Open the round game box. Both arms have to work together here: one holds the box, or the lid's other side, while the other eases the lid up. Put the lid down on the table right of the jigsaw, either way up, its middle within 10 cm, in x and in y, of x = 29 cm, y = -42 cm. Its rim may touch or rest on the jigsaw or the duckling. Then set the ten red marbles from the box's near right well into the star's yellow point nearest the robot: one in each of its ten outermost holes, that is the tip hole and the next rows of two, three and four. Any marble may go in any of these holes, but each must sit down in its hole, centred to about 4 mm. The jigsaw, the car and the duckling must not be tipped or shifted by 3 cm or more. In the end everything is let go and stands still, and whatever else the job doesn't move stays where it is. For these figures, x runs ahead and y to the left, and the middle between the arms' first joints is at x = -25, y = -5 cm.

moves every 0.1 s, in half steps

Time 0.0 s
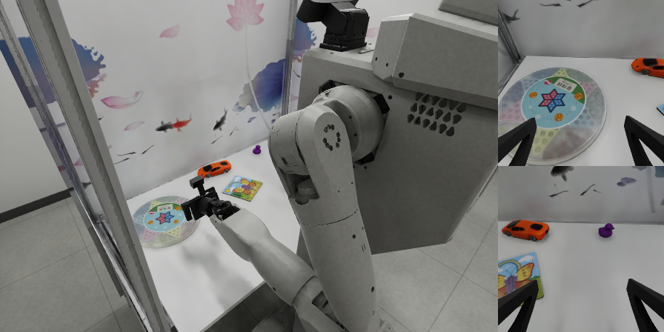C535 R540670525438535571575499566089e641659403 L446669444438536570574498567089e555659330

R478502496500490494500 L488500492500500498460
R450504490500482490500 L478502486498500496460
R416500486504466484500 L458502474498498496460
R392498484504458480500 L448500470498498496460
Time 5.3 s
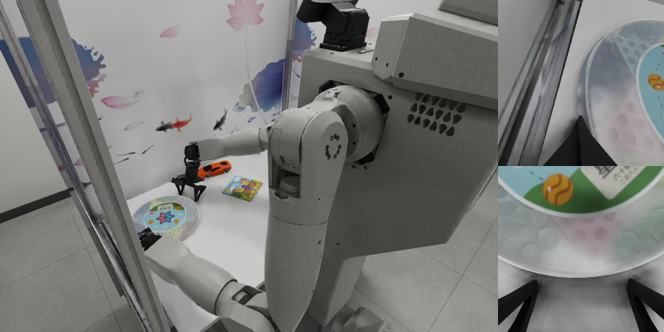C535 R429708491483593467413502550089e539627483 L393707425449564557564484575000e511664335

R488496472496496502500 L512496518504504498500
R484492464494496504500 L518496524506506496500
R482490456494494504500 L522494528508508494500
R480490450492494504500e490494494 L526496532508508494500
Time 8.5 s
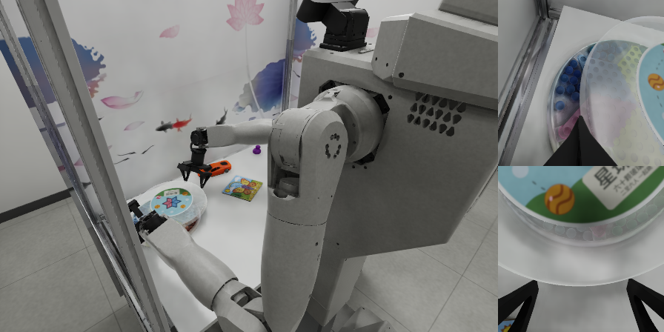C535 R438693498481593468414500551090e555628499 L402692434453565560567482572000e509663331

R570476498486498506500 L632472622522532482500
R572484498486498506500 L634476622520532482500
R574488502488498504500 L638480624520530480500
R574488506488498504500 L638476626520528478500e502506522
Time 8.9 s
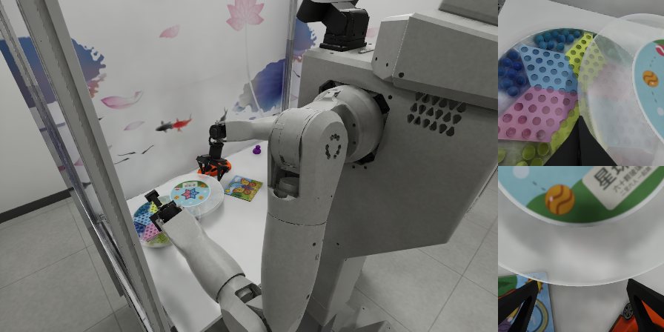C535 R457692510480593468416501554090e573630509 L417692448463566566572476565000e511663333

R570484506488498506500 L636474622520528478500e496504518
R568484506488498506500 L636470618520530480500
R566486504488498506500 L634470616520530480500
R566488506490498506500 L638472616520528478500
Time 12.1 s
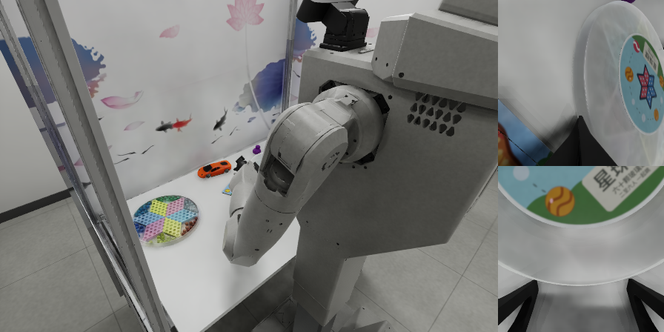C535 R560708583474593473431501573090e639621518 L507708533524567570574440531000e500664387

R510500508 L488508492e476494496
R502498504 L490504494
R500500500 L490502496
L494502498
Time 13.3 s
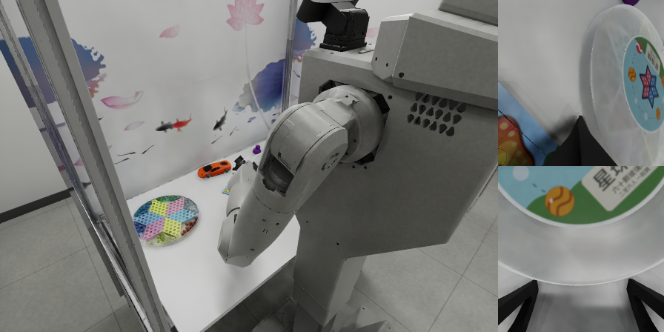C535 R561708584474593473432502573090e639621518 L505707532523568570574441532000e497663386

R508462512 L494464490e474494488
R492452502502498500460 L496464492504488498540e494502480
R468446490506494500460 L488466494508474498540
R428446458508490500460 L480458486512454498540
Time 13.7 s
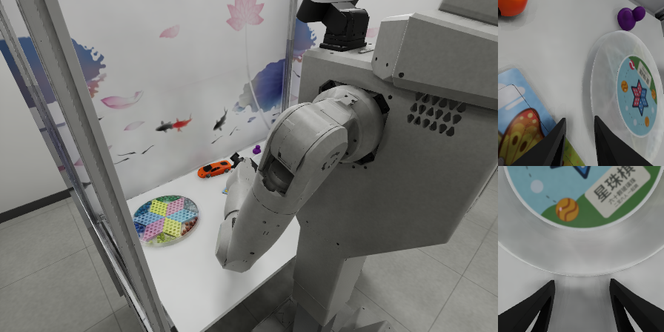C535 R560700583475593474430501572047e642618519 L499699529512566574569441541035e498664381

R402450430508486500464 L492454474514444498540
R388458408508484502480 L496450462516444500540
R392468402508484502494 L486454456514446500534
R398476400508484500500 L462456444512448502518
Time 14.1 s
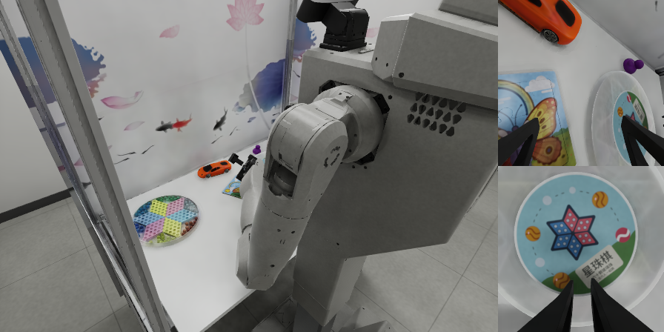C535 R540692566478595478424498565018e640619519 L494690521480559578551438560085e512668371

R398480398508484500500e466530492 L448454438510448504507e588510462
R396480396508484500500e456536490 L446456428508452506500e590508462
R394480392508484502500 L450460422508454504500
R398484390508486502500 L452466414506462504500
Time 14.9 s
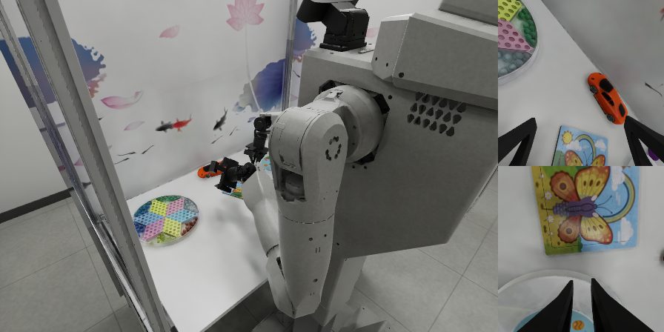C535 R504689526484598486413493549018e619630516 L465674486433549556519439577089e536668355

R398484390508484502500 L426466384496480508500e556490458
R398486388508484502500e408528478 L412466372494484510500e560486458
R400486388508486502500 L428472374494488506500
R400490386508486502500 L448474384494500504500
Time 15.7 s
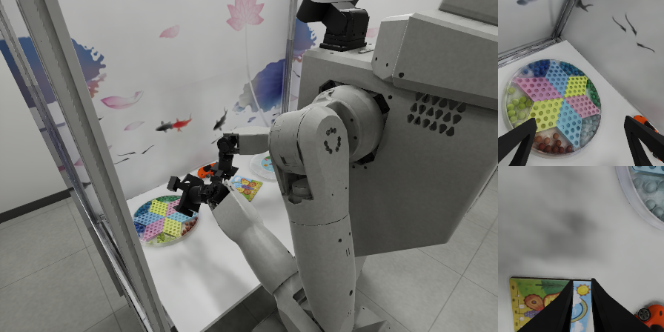C535 R468689483487599495405489530018e582637506 L434660436425545548524450584089e543662330

R402502386508486500500 L454472378484526510500e468454374
R400508384508486500500 L466474386484532512500e466440366
R434502424504490500500e422486468 L490490434490522506500
R432508422506490500500e420484460 L500494438486528506500
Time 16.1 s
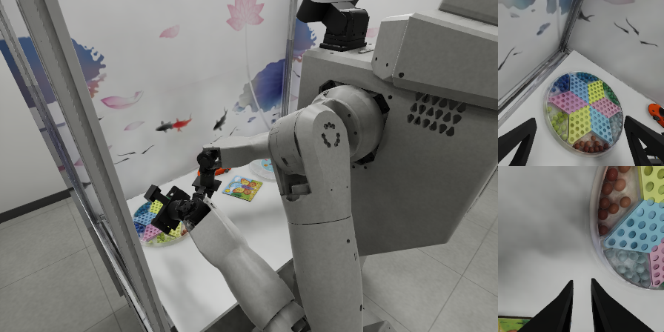C535 R455691465489599498403490522018e565637497 L427655417429545555540460583089e537654309

R438512442506492502500 L498486442490530506500
R440522452506494502500 L490482430486528510500
R466514466 L500500464490516504500
R486508480 L512508496498508498500e512498498
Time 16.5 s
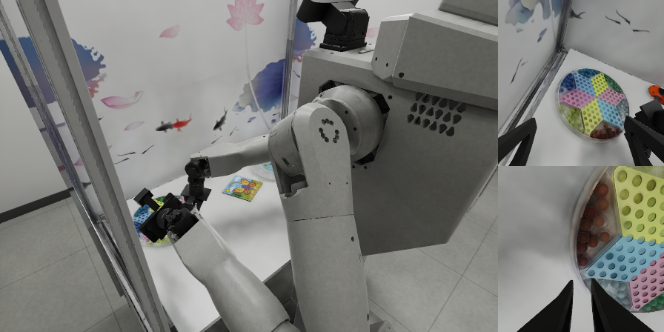C535 R445694455489599501402489517018e554635490 L426652407438546564555468577089e532642294

R494502494 L508504504e520512516
R500504508
R500502508
hold
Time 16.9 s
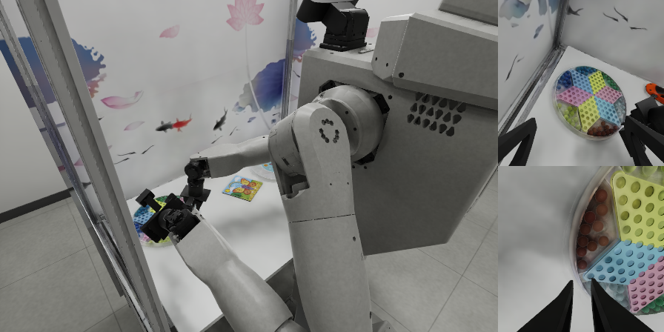C535 R445694455489599501402489517018e554636489 L427653408439546565555467576089e534644296

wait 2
R498506496500490500500
R494512490500480500500
R484514484498464502500
R480516480500452502500
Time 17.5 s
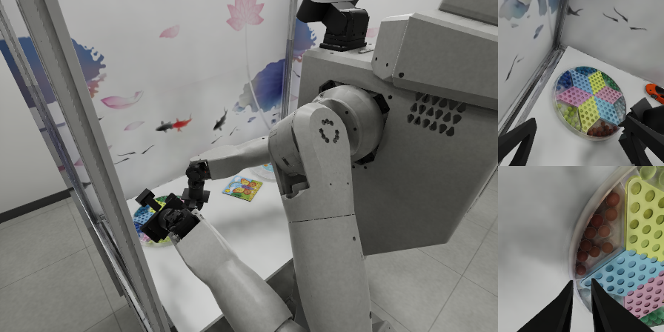C535 R445698455488599499401488499018e553635489 L426652408439546565555466576089e534644296

R474506474500442502500
R468492470500438502500
R468488474500440502500
R470490478500444504500
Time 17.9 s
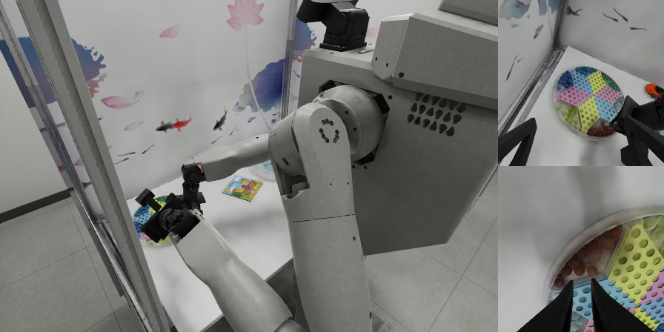C535 R440699449488599493411487457018e548631488 L426652408439546565555466576089e534644296

R478496484500460502500
R486500488500474500500
R490508490500488500500
R494514488
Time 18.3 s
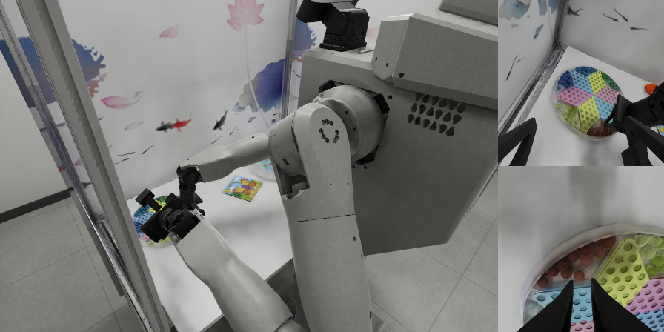C535 R437700448489599491419486443018e545629488 L426652408439546565555466576089e534644296

R498514490
R498512492
R500508492
R498504494
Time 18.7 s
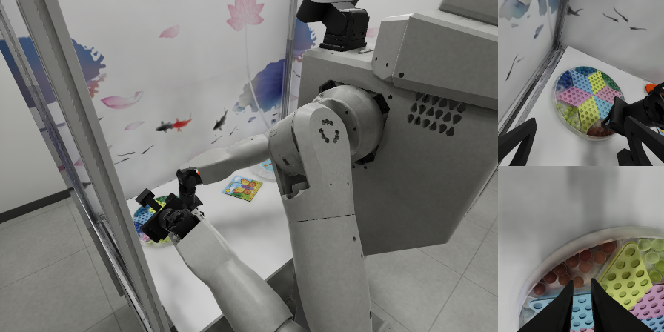C535 R437702447489599491419486443018e544629486 L426652408439546565555466576089e534644296

R498502494
R498500494
R500498494
R500498496
hold
R498498494502476500500
R496496490502452500500
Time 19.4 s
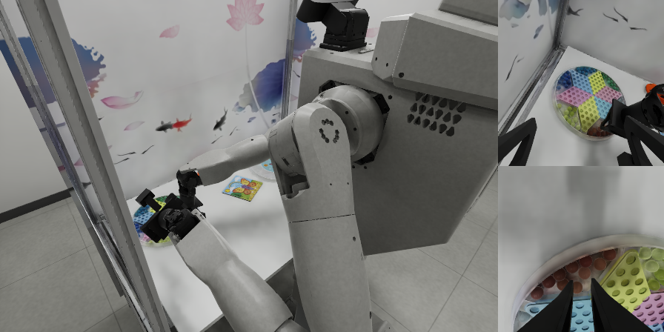C535 R438704445491599490426487434018e544629486 L426652408439546565555466576089e534644296

R496504490502460500500
R494506498502482500500
R496512502500494500500
R498514502e504516486
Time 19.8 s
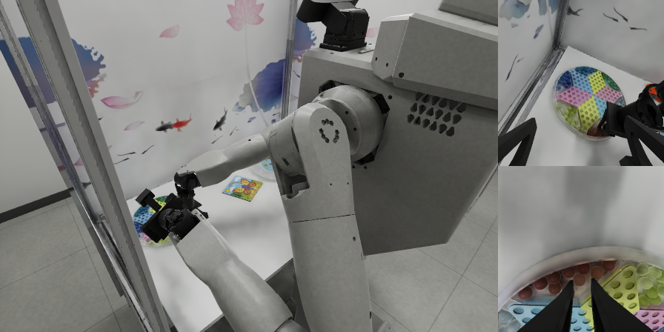C535 R437705445492599490436487424018e541628485 L426652408439546565555466576089e534644296

R496512502e506518484
R500514494
R500508494
R498502500
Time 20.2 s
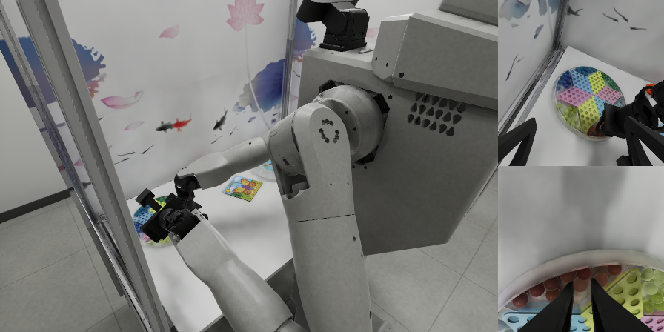C535 R436707444492599489436486425018e542630483 L426652408439546565555466576089e534644296

R500502502500498500492
R500500502500498500492
R500498506500500500495
R504496512
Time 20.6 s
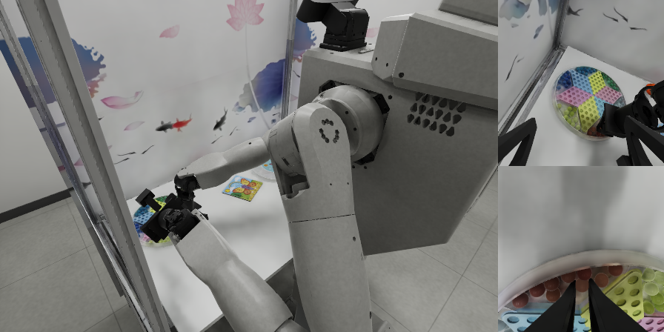C535 R437707444492599489436486424013e542630483 L426652408439546565555466576089e534644296

R502486510
R500478506
R498472506
R496470506
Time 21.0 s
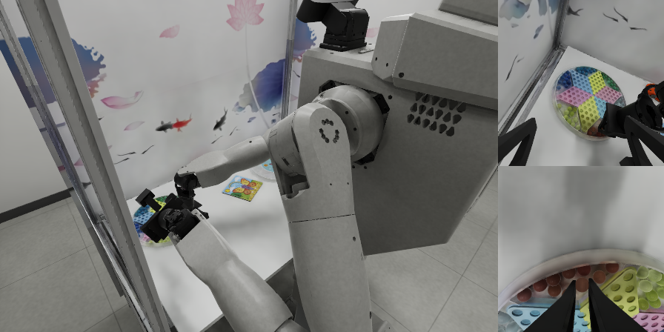C535 R437705444492599489437487423013e542629484 L426652408439546565555466576089e534644296

R488466502500514502500
R482466496498526502500e498506490
R470472488494544500500
R464480480492556498500
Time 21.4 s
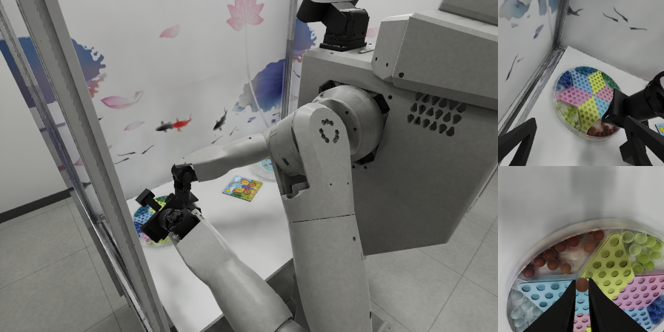C535 R432698447489599490420485442013e541630482 L426652408439546565555466576089e534644296

R460488470490564498500
R456488464490568500500
R456496470490566500500
R460502478490560500500
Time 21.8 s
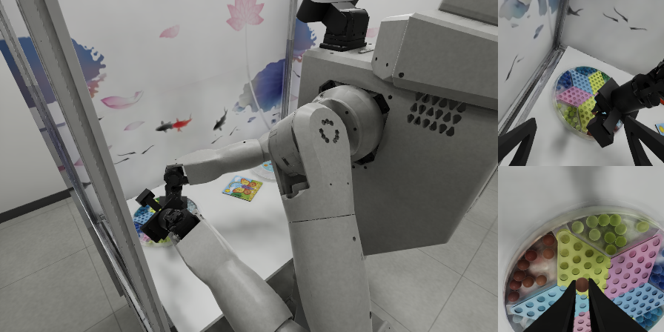C535 R424696442485598491402484485013e537632472 L426652408439546565555466576089e534644296

R468508482492550500500
R472510484494544498500
R480510488496532498500
R484506490496522500500e486492486
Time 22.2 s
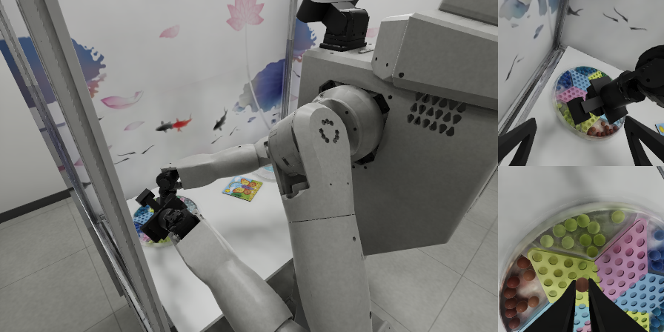C535 R419698439483598491402484514013e534632465 L426652408439546565555466576089e534644296

R492504494496512500500e492492500
R496504504
R496500506
R498498504
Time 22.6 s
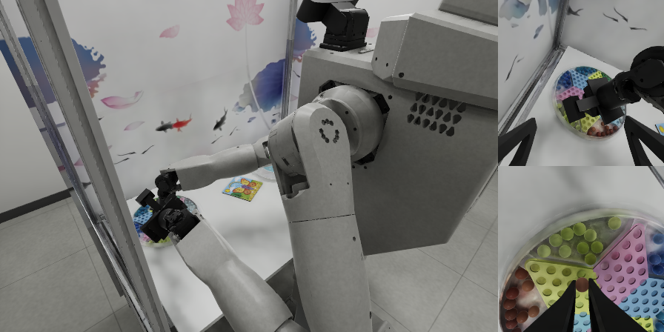C535 R419700438483598491403485517013e533631464 L426652408439546565555466576089e534644296

R498498504
R498498504
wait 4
R500506500
R498514502
R500518500
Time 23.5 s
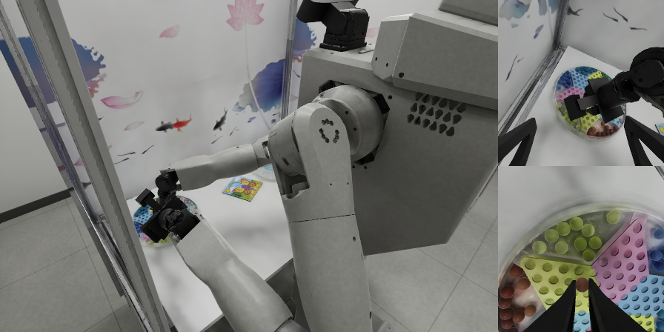C535 R418701440483598492403484518013e533631464 L426652408439546565555466576089e534644296

R500518496
R500514492
R500514492
R502510494e498494504
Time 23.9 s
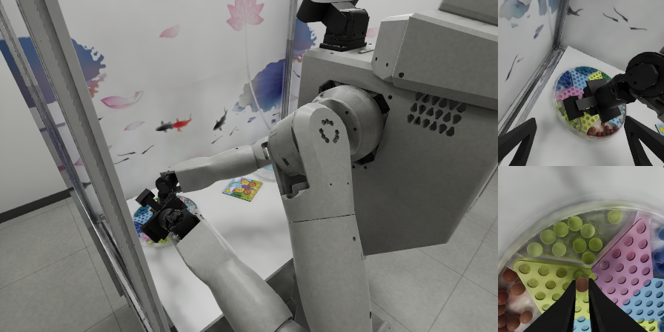C535 R418703440483598491403484518013e532631463 L426652408439546565555466576089e534644296

R502508496e498494508
R502502500502500500506
R500500500500500500506
R500500500500500500505
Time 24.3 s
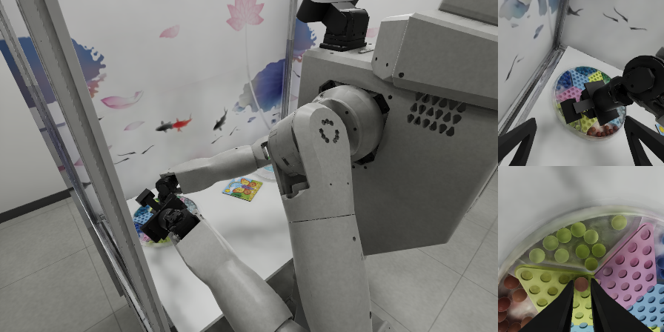C535 R418704439483598491403484518018e532631463 L426652408439546565555466576089e534644296

hold
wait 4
R502500504
R504500510
R504496508
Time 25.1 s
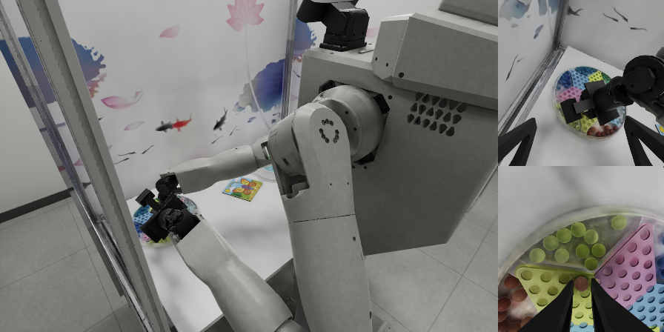C535 R418704439482598491403484517018e532631464 L426652408439546565555466576089e534644296

R504488506500502498500
R502482504
R500478500e496486520
R514474496492502502482e514498536
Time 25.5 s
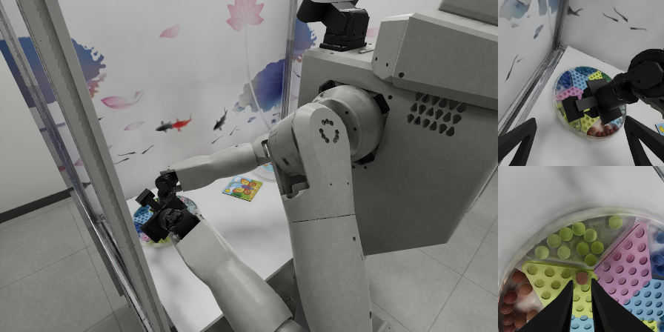C535 R418700438483598490403485518012e533630467 L426652408439546565555466576089e534644296

R528470500484504502482
R554484502470508502494
R574504500464510500500
R574522500468510498500
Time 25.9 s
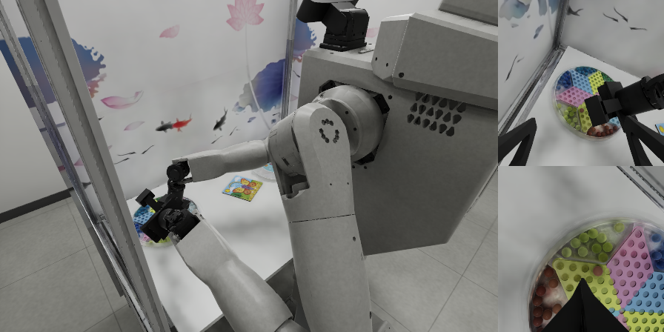C535 R427695437479594472404486525000e543636475 L426652408439546565555466576089e534644296

R558522498476508498500
R530526492486504498500
R508522484
R496516484e496498496
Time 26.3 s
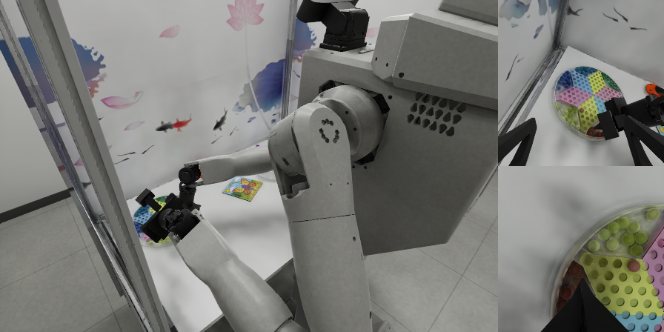C535 R433701437480591464405491530000e551641477 L426652408439546565555466576089e534644296

R498512486e494496500
R500510498
R500506500
R500504500
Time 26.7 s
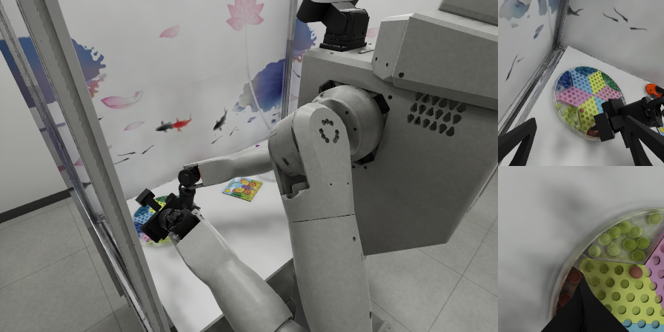C535 R433702437480591464405491530000e550641477 L426652408439546565555466576089e534644296

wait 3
R498504498
R498506498502500500500
R498508498
R500510498
